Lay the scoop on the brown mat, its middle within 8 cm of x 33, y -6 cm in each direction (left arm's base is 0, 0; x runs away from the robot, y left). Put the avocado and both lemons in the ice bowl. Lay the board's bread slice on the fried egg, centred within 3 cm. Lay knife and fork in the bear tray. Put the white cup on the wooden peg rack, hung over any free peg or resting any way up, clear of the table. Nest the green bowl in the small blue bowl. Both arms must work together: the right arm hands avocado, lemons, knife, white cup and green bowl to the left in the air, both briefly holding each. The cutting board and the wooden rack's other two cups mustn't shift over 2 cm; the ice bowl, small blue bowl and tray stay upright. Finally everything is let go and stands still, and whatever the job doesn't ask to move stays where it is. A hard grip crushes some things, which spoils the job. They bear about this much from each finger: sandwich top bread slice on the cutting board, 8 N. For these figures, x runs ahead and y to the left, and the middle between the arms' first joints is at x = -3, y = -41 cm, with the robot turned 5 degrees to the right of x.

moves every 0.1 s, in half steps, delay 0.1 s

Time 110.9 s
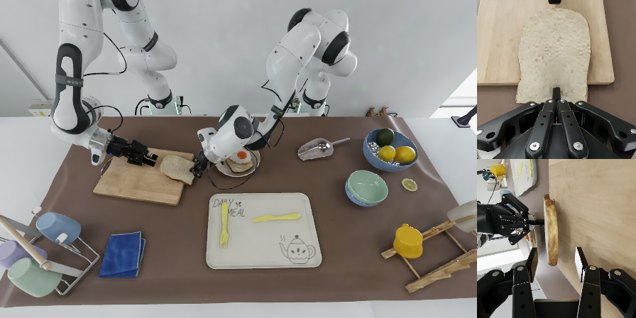C554 R422684378589544486456590507050e396566461 L456693373443582509516500599000e569593444

hold
R513504498
R528508497
R545510494
R556510491
R563508488
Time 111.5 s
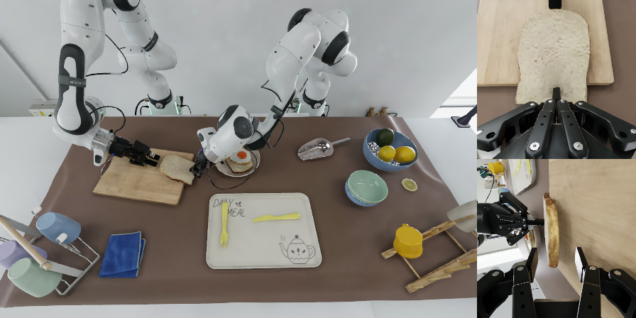C554 R426685378588545488455589506050e397566461 L456693373443582509516500599000e569593444

R562506486
R558502487499506496500
R555500486499506496500
R537500490499506496500 L502488499
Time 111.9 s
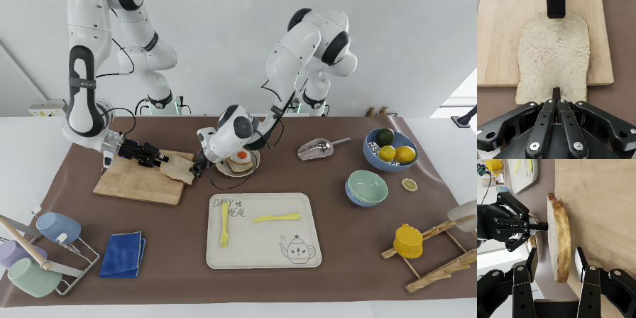C554 R434685377588545489455589506050e399566461 L456693373443582509516500599000e569593444

R524500492499506496500 L503478498
R512498493499506496500 L510454497
R507498492499506496500 L518430497
R505498494499506496500 L542386496502498499500
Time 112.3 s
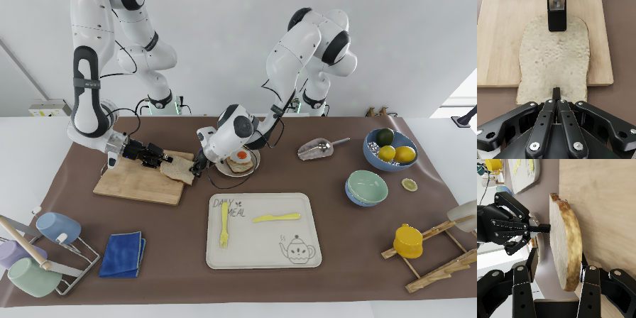C554 R437685377588545489455589506050e399566461 L456690373443581508516501599000e570591445

R505498494499506496500 L564354499505496496500
R506498495498506497460 L609348505506488491500
R503498498499504498460 L648360514506480485500
R503498500499502498460 L684392525507474480500
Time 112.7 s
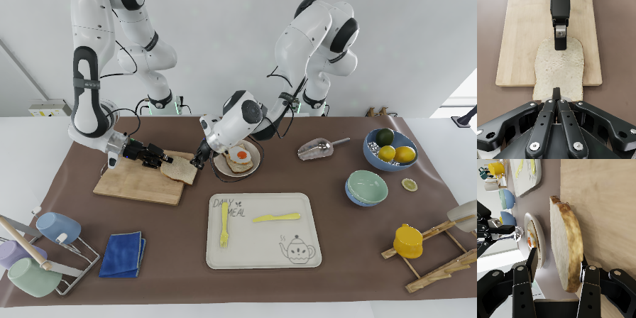C554 R437685376589544487456590508035e400566461 L464669370442581507513502599000e577582452

R500494500497500500475 L704418535509468476500
R497494500497500500491 L713434540509466476500
R497494500 L714440542509464476500
R497480500497500492500 L712442543508462474500
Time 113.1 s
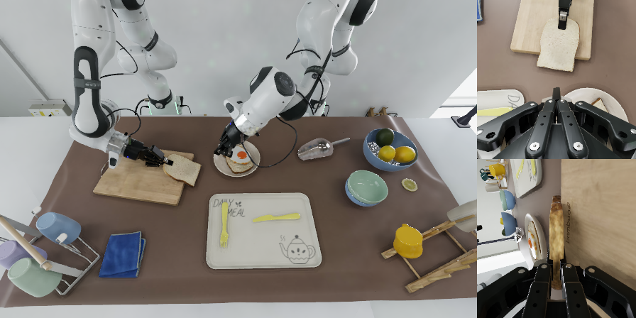C554 R438685376589544486457590508010e399565461 L494656371449586500497498600000e589569468

R498468501496500485500 L711442541508462474500
R500440503494498472500 L710440543507462472540
R500418503493498460500 L707440542508462474540
R511410504489500456500 L706440541508462474540
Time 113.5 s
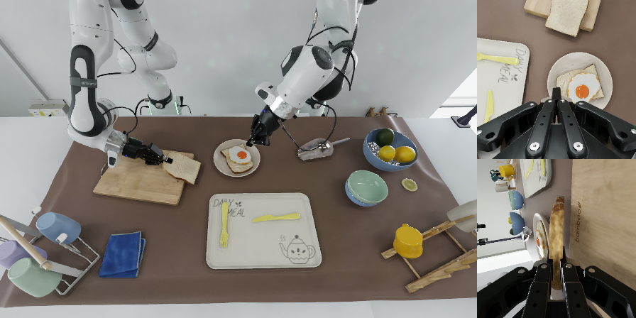C554 R439677376594531485469595507010e398565461 L522647374458591495479496598022e599563483

R520410507489502456500 L703440540508462474540
R557438520490508467500 L703440540508462474540
R591464534493510478500 L702440539508462474540
R620486550496512488500 L700440540506462475534
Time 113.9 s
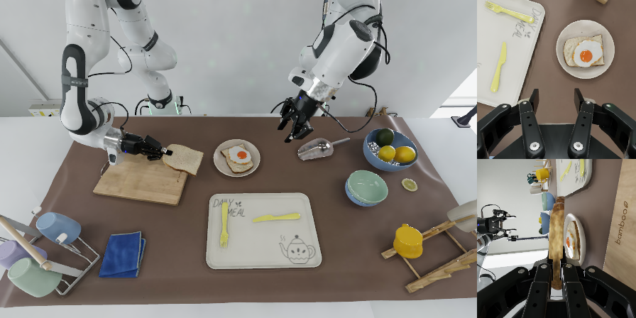C554 R444668376597515480486599504010e398565463 L547639376467594492465496594068e604562495

R636498561496512495500 L699438538506462475520
R637502562497514500500 L692440539506462475508
R634502562498514501500 L685442536508462477500
R629502558498514501500 L650454533506468481500
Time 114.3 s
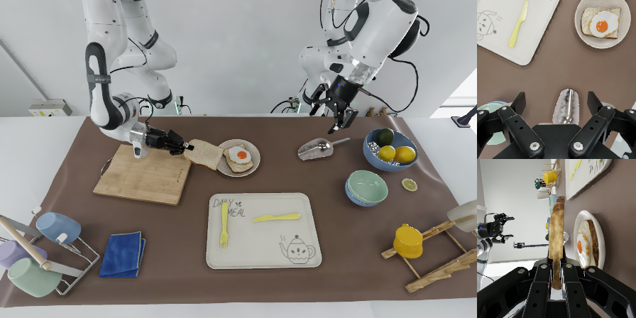C554 R468669385595512471489599505010e403562471 L577630379479597489449498586088e607562505

R626502555497514502500 L616462528505474484500
R625502553497514502500 L571474522505482486500
R627502552496512501500 L543484518504486489500
R610500543497510500500 L526488515503490490500
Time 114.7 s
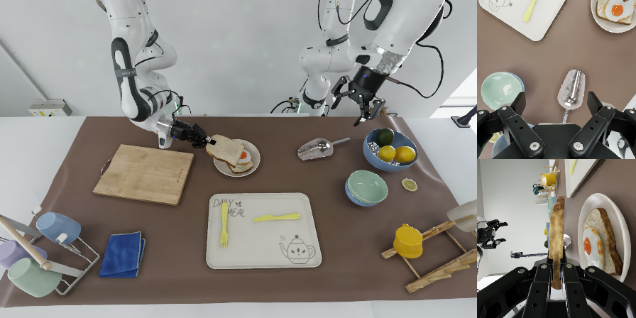C554 R485671392592513463488599506010e406561476 L586627381482598489444499583088e607562508

R590498533497506500500 L522490513504492492500
R554494515 L522490513504492492500
R528492501 L522490513504492492500
R512490493 L518490511502492493500
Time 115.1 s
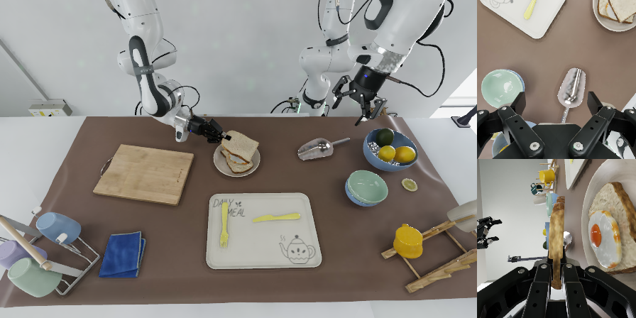C554 R495672398591514461488599507010e409561478 L588627381484598489442499582088e607562508

R508488491 L512492509502496496500
R508488491 L505494506
R508488491 L501498504
R510488493
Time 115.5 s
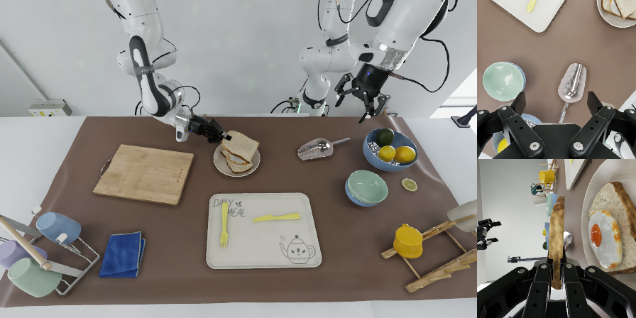C554 R495672397591514461488599507010e409561478 L590626382486598490440500580088e608562509

R510490493 L496502501
R508492494 L497502500
R504496495
R502500496
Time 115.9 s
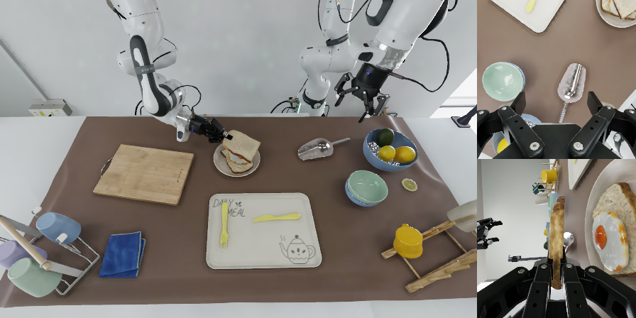C554 R496670397591513461489599505010e409561479 L589626382486598490441500581088e608562509

R499502498
hold
hold
R500522500502500506500
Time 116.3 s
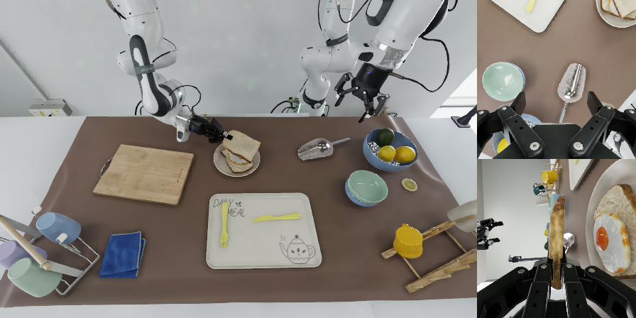C554 R496670396591513461489599505010e409561478 L589626382486598490441500580088e608562509

R501540502506500511500
R501558502506500515500
R503570500509500518500
R506568498506500515500
R508562494506500511500
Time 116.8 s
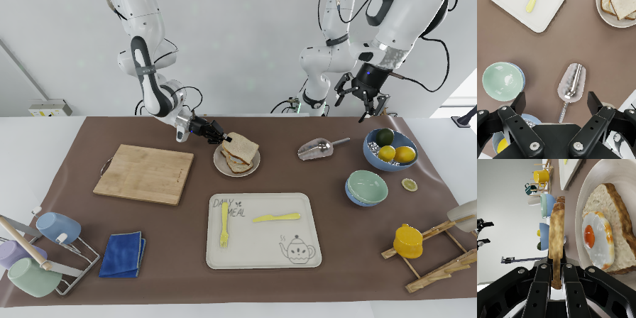C554 R495676397590520461482598508010e410561477 L589626382486598490441500580088e608562509

R510548493505500506500
R508536494
R508524494502500503512
R506516495501500502512
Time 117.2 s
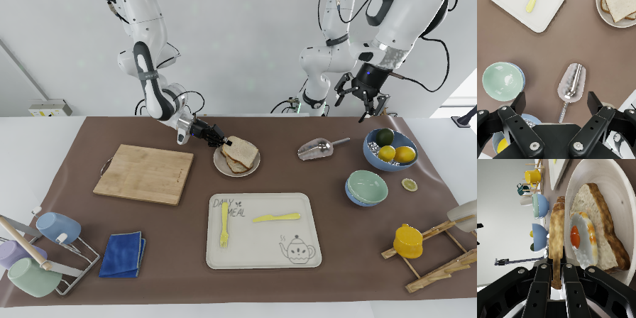C554 R496680397589522461480598509010e412562474 L589626382486598490441500580088e608562509

R494514502501500502512
R482514509
R466514515
R451514522
